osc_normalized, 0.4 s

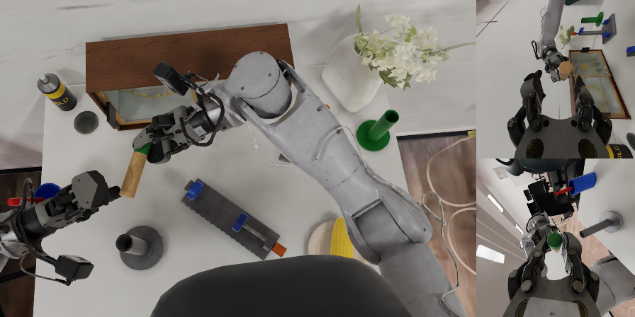R 424 164 295, -22 91 -36, -14 -40 -91, 27. L 349 218 309, 35 -94 3, 2 -3 -100, 60. Camera 188 12 975, 28 -3 -96, -9 -100 0

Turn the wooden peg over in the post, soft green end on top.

[-0.060, 0.056, -0.025, -0.062, -0.257, 0.126, 1.00, 0.062, 0.290, -0.007, 0.013, 0.006, -0.014, 0.00]
